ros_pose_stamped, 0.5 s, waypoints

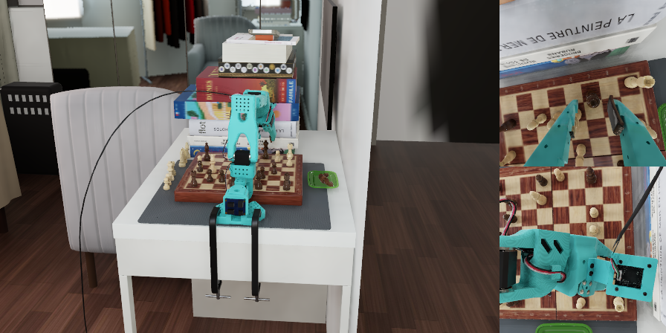R 290 -32 84, 58 -4 -82, -15 -99 -6, 23. Camera -1045 -149 492, 93 11 -34, 12 -99 -1
pose: {position: {x: 0.2898, y: -0.0320, z: 0.0836}, orientation: {x: -0.950, y: 0.079, z: -0.303, w: 0.006}}
gripper: {position: 0.0226}

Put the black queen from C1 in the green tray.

pose: {position: {x: 0.2919, y: -0.0359, z: 0.0670}, orientation: {x: -0.952, y: 0.084, z: -0.295, w: 0.005}}
gripper: {position: 0.0000}
